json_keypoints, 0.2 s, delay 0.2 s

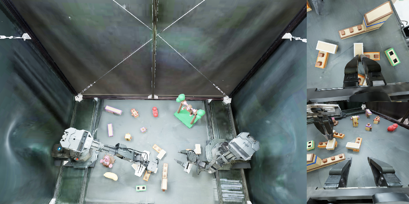R -25 -162 67, 39 84 -39, 91 -42 -1, 45. L -98 14 53, -19 -49 -85, -94 35 1, 3. Camera -223 8 1241, 45 -1 -89, 1 -100 2
{"right": {"points": [-71.4, -262.6, 114.2, -54.5, -148.5, 67.7, 4.4, -176.0, 67.1]}, "left": {"points": [-75.5, 72.2, 155.1, -108.8, 17.6, 52.9, -87.7, 9.6, 52.8]}}

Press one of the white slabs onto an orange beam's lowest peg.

{"right": {"points": [-71.4, -262.5, 114.3, -55.3, -148.1, 67.9, 5.1, -176.2, 67.2]}, "left": {"points": [-73.5, 78.3, 135.5, -105.4, 30.0, 29.9, -84.7, 22.2, 29.5]}}
